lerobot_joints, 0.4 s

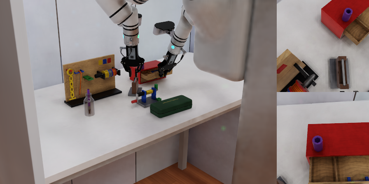R joints 55 97 -149 -77 -147 -61 259, 441 -136 53, 47 -2 -88, -4 -100 0, 12. L joints -61 -106 114 64 129 77 -185, 416 47 104, 18 -18 -97, -72 -70 0, 17. Camera -631 852 578, 72 -57 -39, -62 -78 0
{"right_j1.pos": 55.5, "right_j2.pos": 96.9, "right_j3.pos": -148.6, "right_j4.pos": -76.6, "right_j5.pos": -146.5, "right_j6.pos": -60.5, "right_j7.pos": 259.3, "right_grip.pos": 18, "left_j1.pos": -60.9, "left_j2.pos": -106.4, "left_j3.pos": 113.7, "left_j4.pos": 63.6, "left_j5.pos": 128.7, "left_j6.pos": 77.5, "left_j7.pos": -185.3, "left_grip.pos": 26}

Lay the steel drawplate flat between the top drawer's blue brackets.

{"right_j1.pos": 53.3, "right_j2.pos": 97.0, "right_j3.pos": -148.3, "right_j4.pos": -81.0, "right_j5.pos": -149.4, "right_j6.pos": -63.4, "right_j7.pos": 261.0, "right_grip.pos": 0, "left_j1.pos": -60.9, "left_j2.pos": -106.4, "left_j3.pos": 113.7, "left_j4.pos": 63.6, "left_j5.pos": 128.7, "left_j6.pos": 77.5, "left_j7.pos": -185.3, "left_grip.pos": 25}
